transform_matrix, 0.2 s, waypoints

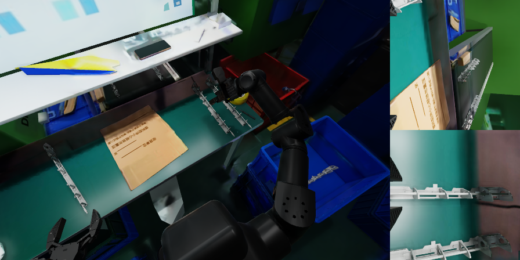R 616 -426 106, 48 0 -88, 0 -100 0, 31. L 371 342 161, 93 -25 -27, -26 -97 1, 108. Camera 96 -1 864, 46 -26 -85, -49 -87 0
right matrix: 0.876 -0.003 0.481 0.616 -0.003 -1.000 -0.001 -0.426 0.481 0.000 -0.876 0.106; gripper: 0.031
left matrix: 0.266 -0.256 0.929 0.371 -0.064 -0.967 -0.248 0.342 0.962 0.006 -0.273 0.161; gripper: 0.108

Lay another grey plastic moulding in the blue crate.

right matrix: 0.884 -0.008 0.467 0.621 -0.007 -1.000 -0.003 -0.425 0.467 0.000 -0.884 0.074; gripper: 0.032
